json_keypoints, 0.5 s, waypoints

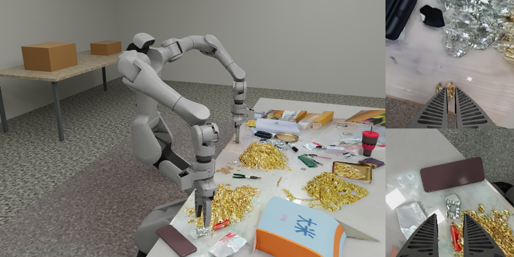R 211 -539 73, 0 0 -100, -68 73 0, 60. L 133 403 15, 0 1 -100, 25 -97 -1, 17. Base. Camera 555 -1638 849, -31 89 -34, 94 33 0
{"right": {"points": [211.6, -538.4, 193.3, 238.6, -568.2, 73.2, 183.6, -509.4, 73.3]}, "left": {"points": [133.5, 402.6, 134.7, 137.6, 385.3, 14.6, 128.3, 421.4, 14.9]}, "base": [0.0, 0.0, 0.000]}

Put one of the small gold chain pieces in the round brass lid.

{"right": {"points": [211.6, -538.6, 193.0, 238.5, -568.5, 73.0, 183.5, -509.7, 73.1]}, "left": {"points": [156.1, 421.5, 166.5, 165.4, 408.0, 46.4, 156.7, 441.6, 47.0]}, "base": [-0.1, 0.0, 0.000]}
